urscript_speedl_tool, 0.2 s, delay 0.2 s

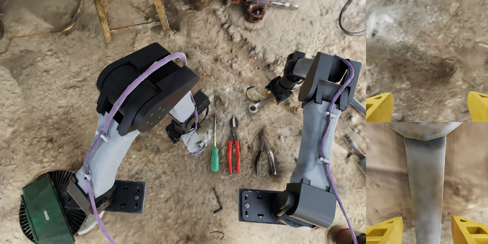R 385 858 368, 0 100 -1, 50 -1 -87, 41. L -26 741 173, -1 100 -1, -84 -1 -55, 64. Camera 876, -4 96 28, 100 4 0

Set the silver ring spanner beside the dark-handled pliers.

speedl(in_tool([-0.109, 0.191, -0.086, -0.03, -0.03, -0.88]), a=5) # right
rq_move(255) # right
speedl(in_tool([0.000, 0.000, 0.000, 0.00, 0.00, 0.00]), a=5) # left
rq_move(78) # left
